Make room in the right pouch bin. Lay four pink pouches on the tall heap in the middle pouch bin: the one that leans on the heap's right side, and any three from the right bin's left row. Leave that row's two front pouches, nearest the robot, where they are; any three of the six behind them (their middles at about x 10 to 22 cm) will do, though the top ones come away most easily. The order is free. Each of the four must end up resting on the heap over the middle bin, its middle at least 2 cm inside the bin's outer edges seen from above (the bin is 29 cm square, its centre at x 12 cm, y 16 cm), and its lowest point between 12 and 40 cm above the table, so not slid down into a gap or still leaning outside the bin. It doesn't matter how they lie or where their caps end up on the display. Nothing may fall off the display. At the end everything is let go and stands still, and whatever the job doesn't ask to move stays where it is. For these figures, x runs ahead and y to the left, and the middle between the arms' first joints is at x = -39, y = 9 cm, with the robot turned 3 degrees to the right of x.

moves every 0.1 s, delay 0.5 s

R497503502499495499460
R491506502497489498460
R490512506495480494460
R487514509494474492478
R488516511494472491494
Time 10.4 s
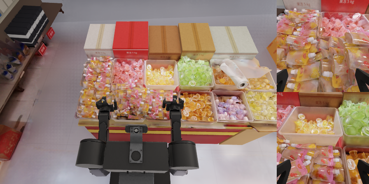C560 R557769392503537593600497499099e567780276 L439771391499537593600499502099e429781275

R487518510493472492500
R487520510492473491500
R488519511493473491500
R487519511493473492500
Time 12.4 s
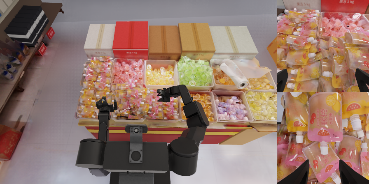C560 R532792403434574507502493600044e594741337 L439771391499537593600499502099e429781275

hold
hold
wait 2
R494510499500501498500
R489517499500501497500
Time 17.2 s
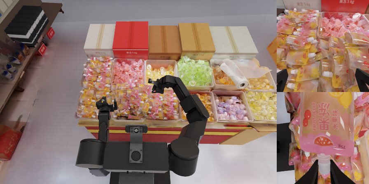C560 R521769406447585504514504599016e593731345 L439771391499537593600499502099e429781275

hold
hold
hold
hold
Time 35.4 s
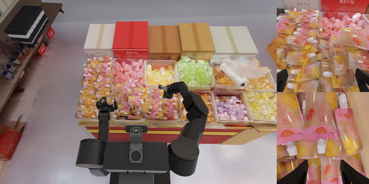C560 R546805418461591515525495597044e590728349 L439771391499537593600499502099e429781275

R497515496
R497514497
R497513497
R497512499
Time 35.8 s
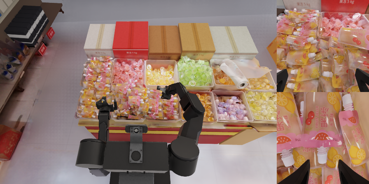C560 R544811419460591515525495597042e585729352 L439771391499537593600499502099e429781275

R499510498
R500509497
R500508496
R501508495
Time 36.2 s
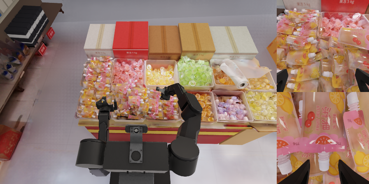C560 R542814419460590515525496597042e581729353 L439771391499537593600499502099e429781275

R501508495
R501508495
R500505497
R500505497
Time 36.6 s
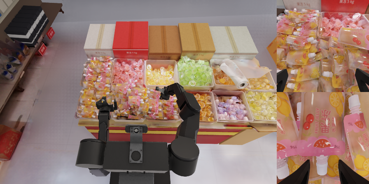C560 R542814420460590515526496597042e579729354 L439771391499537593600499502099e429781275

R500504497
R500504497
R500504497
R500504497
R500504497
R500504497
R500504497
R500504497
R500504497
R500504497499500499460
R500504497499500499460
R500505494498499500472
R501504497499501500486
R502504497499501500486
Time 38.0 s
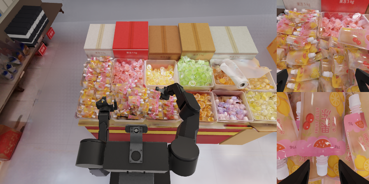C560 R542815420460591515526496597042e579729354 L439771391499537593600499502099e429781275

R501503497499501501486
R507498496
R513494494
R522480492
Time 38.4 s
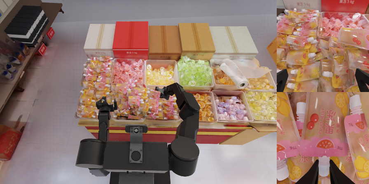C560 R542815420461591514525496597016e579729355 L439771391499537593600499502099e429781275

R532466492
R522452500503500504490
R501442506506499508490
R483439508507498510490
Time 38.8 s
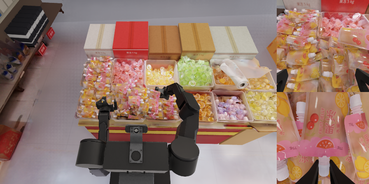C560 R542815419462591514525496597016e582729353 L439771391499537593600499502099e429781275

R480439507506498510490
R486441506505498508490
R491440507506499508490
R495456508506499505490e511494495
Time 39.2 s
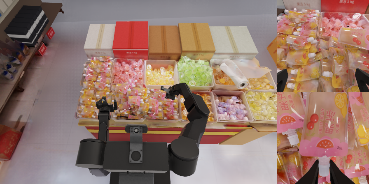C560 R552806415462592512528499596016e592728348 L439771391499537593600499502099e429781275

R499470509506499502490e506495497
R500481507504499502490
R499485504503498501490
R500486504503499501490
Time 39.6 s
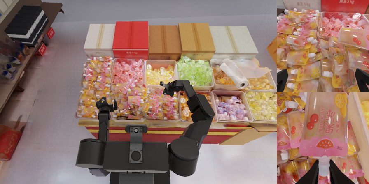C560 R544787415451586514528501596016e598726344 L439771391499537593600499502099e429781275

R500486505503499501490
R500487505503499501490
R502489505
R503493503
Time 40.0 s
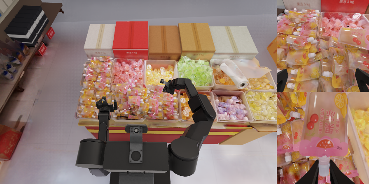C560 R544783416449585516528499596016e599726344 L439771391499537593600499502099e429781275

R502498501
hold
hold
hold
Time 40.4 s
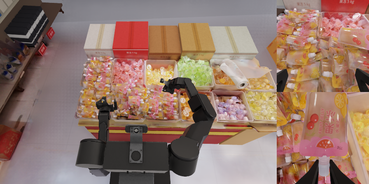C560 R543781417449584517527497596016e600725344 L439771391499537593600499502099e429781275

R487499501501500501490
R475499502502500503490
R453499502502498506490
R433503501502497508490
R421504499503496510490
R423506495502496510490
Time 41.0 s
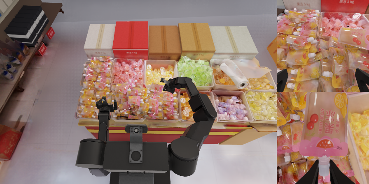C560 R544780417449584518527496596016e600725344 L439771391499537593600499502099e429781275

R438510495501497509490
R446511496501498508490
R462519496499499505490
R475529495497500502490
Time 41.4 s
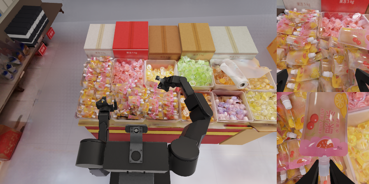C560 R526776422442578524528491595016e593728347 L439771391499537593600499502099e429781275

R488533495496501500490
R493530493496500499490
R494525492496499499490
R492521492497499500490e491511497
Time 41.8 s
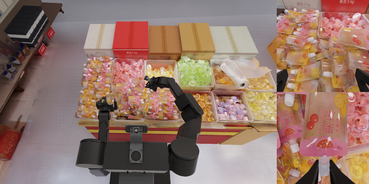C560 R507776423434571526526489596016e584732350 L439771391499537593600499502099e429781275

R492517492e492511497
R490513491496500502490
R492510493497500501490
R492509494
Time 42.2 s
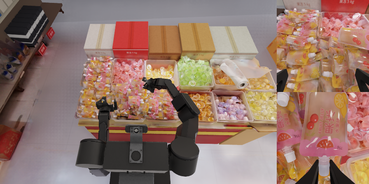C560 R505782424434570527528489596016e580734351 L439771391499537593600499502099e429781275

R492509493
R492509493
R494508494
R497506496
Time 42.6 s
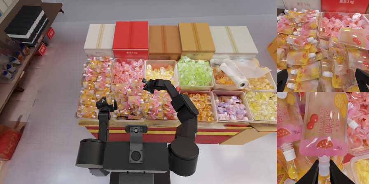C560 R505785424434571526527490596016e579735351 L439771391499537593600499502099e429781275

R497504497
R497503497
R498503498
R498502498
R499502498
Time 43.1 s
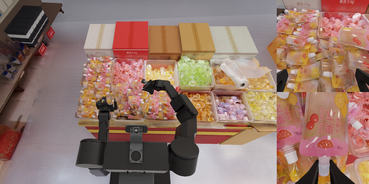C560 R503786423434571525527491596016e578736351 L439771391499537593600499502099e429781275

R499501499
hold
R499500499500500500516
R499499499500500500516
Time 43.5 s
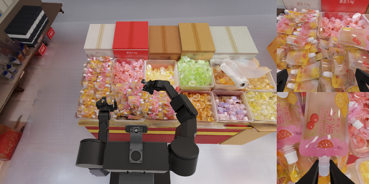C560 R503787422434571525527492596016e578737351 L439771391499537593600499502099e429781275

R499499499500500500514
R503497502
R510487502
R515479499
R534472492501499498500
R553472486501498495500
R566486482500497490500
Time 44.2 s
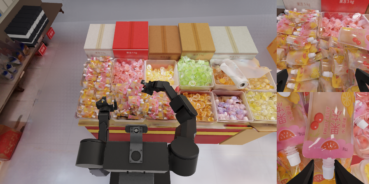C560 R502788421434571524527493596029e578737350 L439771391499537593600499502099e429781275

R564497478498495488500
R559506476496494486500
R559511476496494485500
R552524483497494486500
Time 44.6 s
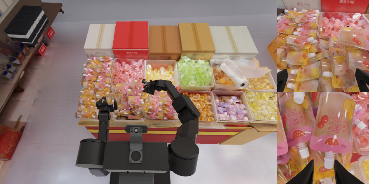C560 R507781418434572521524494597030e583736348 L439771391499537593600499502099e429781275

R544537488498495488500
R530542496497498490500e495508499
R520541498496500492500
R507532500497500496500
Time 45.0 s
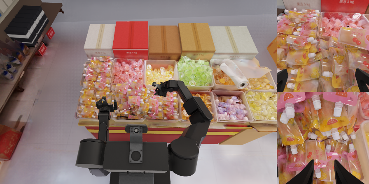C560 R530781408445583512515496599030e597732342 L439771391499537593600499502099e429781275

R501519501498499497500
R504509502
R506503502
R505500503
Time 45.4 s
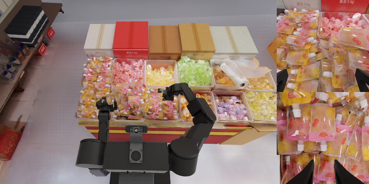C560 R545796403460591505507498600030e599731340 L439771391499537593600499502099e429781275

R504500503
R504500502
R504500502
R503500502
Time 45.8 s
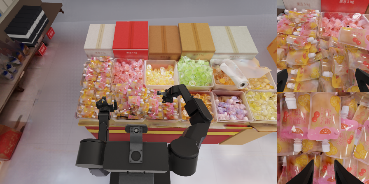C560 R544801403460592503506500600030e596733342 L439771391499537593600499502099e429781275

R503500502
R502499502
R501499502
R501498502
R500498501
R500498501
hold
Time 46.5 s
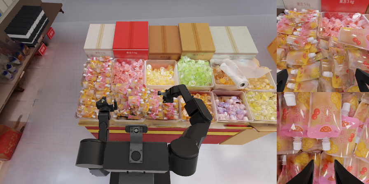C560 R545802403461592502506500600030e596733342 L439771391499537593600499502099e429781275

hold
R495511500500501502514
R492521499500501502514
R492524495499501501508
R491523493
R494524491
R494524491
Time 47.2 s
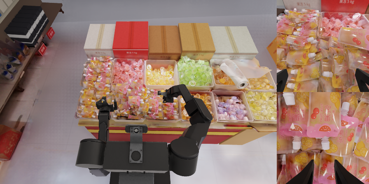C560 R545802403460592504506499600035e596733342 L439771391499537593600499502099e429781275

R494521491
R494518492
R496517492
R497515492
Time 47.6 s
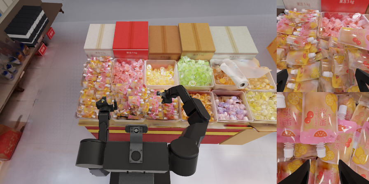C560 R543807405459591505507497600042e593734343 L439771391499537593600499502099e429781275

R497514493
R496515494
R495514495
R496511494
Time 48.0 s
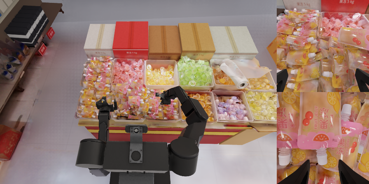C560 R541811405459591505507497600042e591736344 L439771391499537593600499502099e429781275

R498508495
R499506495
R499506495
R499506495
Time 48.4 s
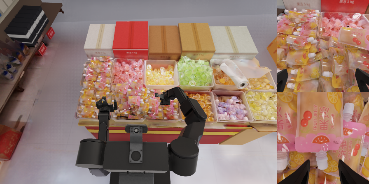C560 R540814405459591504507498600042e589736345 L439771391499537593600499502099e429781275

R499506495
R499506495
R499505496
R499503497
R499503498
R499503498
R500503498
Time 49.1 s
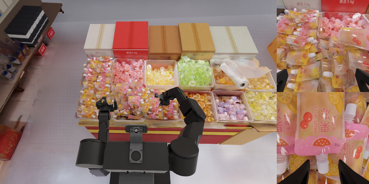C560 R540815404459591504507499600042e589736345 L439771391499537593600499502099e429781275

R500502498
R500502498
R500502498
R500502498
R500502498
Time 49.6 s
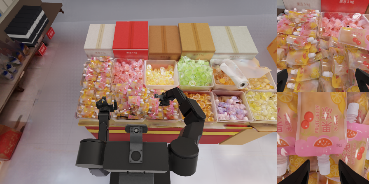C560 R539815404460591504507499600042e588737345 L439771391499537593600499502099e429781275

R500501498
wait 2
R499501499500500501460
R499501499500500501460
R501502496499499500472
R502501498499499499485
R502501498499499499485
R502501499500500499485
R508494499
R515487499
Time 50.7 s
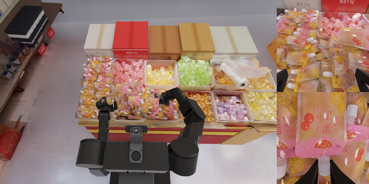C560 R539815404458591505508498600016e588737345 L439771391499537593600499502099e429781275

R521466499501501502490
R529447504504503503490
R516431514510504507490
R496422518512503510490
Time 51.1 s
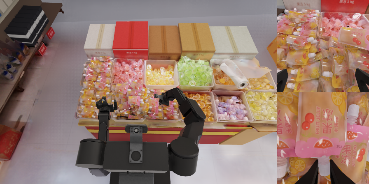C560 R539815404460591504507499600016e590737344 L439771391499537593600499502099e429781275

R483420516513501510490
R483422513513501509490
R495444512510502506490
R503466512507501503490
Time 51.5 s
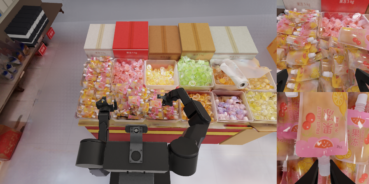C560 R546807399460592501508502600016e596736340 L439771391499537593600499502099e429781275

R504478512505502502490
R505479513505502502490
R505479513505502502490
R505479513504502502490
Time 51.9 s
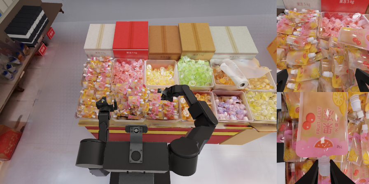C560 R539784400450586511510493599016e603733335 L439771391499537593600499502099e429781275

R505482511504501501490
R502487507503501501490
R500494502
hold
hold
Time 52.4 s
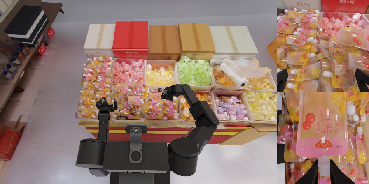C560 R540783401450586512511492599016e605732335 L439771391499537593600499502099e429781275

hold
hold
R489499501501500501490
R478499503503500502490
